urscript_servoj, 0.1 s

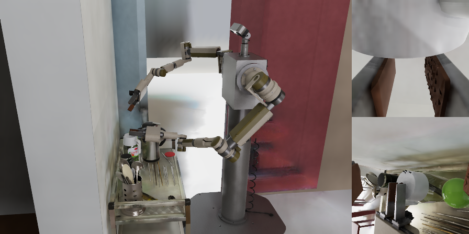R joints -7 44 -97 -94 -30 -122, 652 -156 397, 51 65 -57, 10 -70 -71, 84. L joints 49 92 -57 61 68 63, 644 7 287, 99 -7 10, 7 100 0, 24. Camera 552 1717 1000, -9 -93 -34, -100 10 0
servoj([-0.1261, 0.7758, -1.6859, -1.6481, -0.5249, -2.1215]) # right
rq_move(0) # right
servoj([0.8487, 1.6037, -0.9947, 1.0641, 1.1927, 1.0936]) # left
rq_move(183) # left

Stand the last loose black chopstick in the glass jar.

servoj([0.8692, 1.5671, -1.0990, 1.0618, 1.2339, 1.1504]) # left
rq_move(55) # left
